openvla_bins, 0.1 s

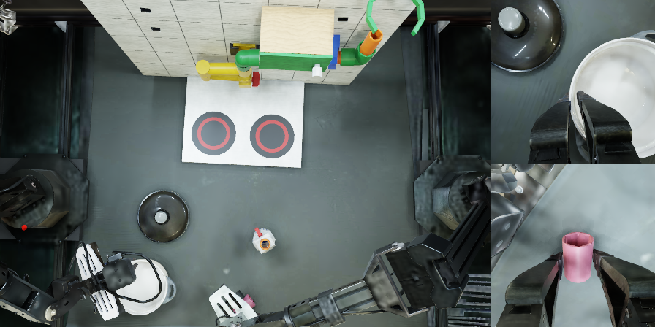R -4 317 906, 1 9 100, -63 -77 8, 29. L -249 220 890, 46 -13 88, 42 90 -8, 5. Camera 949, -1 -9 -100

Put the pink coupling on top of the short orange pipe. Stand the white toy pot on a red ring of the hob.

128 127 125 127 128 128 0 128 128 126 128 128 128 0
